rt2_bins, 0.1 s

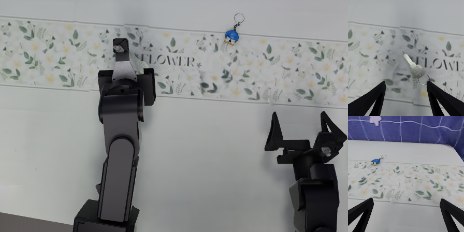R 444 -237 74, 94 -1 -35, -1 -100 1, 99. L 547 117 50, 56 0 -83, 3 -100 2, 62. Camera 395 41 778, 8 -2 -100, -2 -100 2

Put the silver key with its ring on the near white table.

0 128 128 128 128 128 128 3 132 123 127 128 134 127 113
